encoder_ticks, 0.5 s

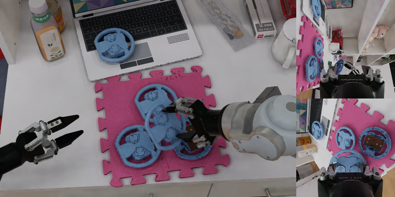R joints -18 41 -40 107 161 12 42, 510 -49 124, 44 51 -74, -65 -39 -65, 63. L joints -7 -35 103 -72 -145 26 67, 505 148 173, 36 -93 0, -1 0 100, 70. Camera 86 59 1007, 48 -6 -87, -13 -99 0
1842,2515,1589,3268,3879,2190,2523,63,1972,1648,3216,1227,404,2338,2806,70

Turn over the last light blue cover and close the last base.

1870,2671,1640,3190,3807,2353,2835,53,1977,1681,3220,1209,389,2327,2805,69
